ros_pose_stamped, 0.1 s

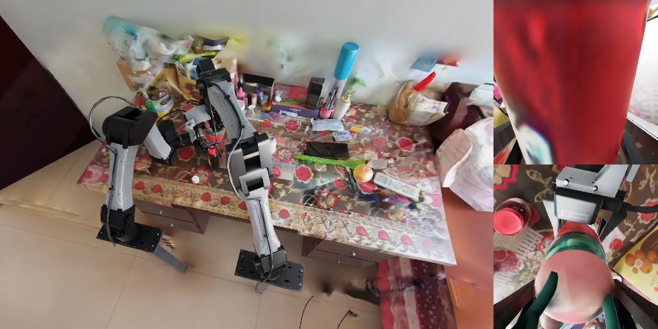R 408 51 184, 26 21 -94, 70 63 33, 67. L 448 83 60, 53 -85 -4, -79 -48 -38, 73. Camera -123 -194 809, 52 12 -85, 23 -97 0
right_pose: {position: {x: 0.4079, y: 0.0514, z: 0.1838}, orientation: {x: 0.400, y: 0.901, z: 0.151, w: 0.075}}
right_gripper: {position: 0.0667}
left_pose: {position: {x: 0.4479, y: 0.0828, z: 0.0601}, orientation: {x: 0.552, y: -0.464, z: 0.660, w: 0.211}}
left_gripper: {position: 0.0733}

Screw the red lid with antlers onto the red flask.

right_pose: {position: {x: 0.4082, y: 0.0485, z: 0.1824}, orientation: {x: 0.415, y: 0.893, z: 0.155, w: 0.079}}
right_gripper: {position: 0.0257}
left_pose: {position: {x: 0.4461, y: 0.0824, z: 0.0580}, orientation: {x: 0.555, y: -0.464, z: 0.654, w: 0.221}}
left_gripper: {position: 0.0329}
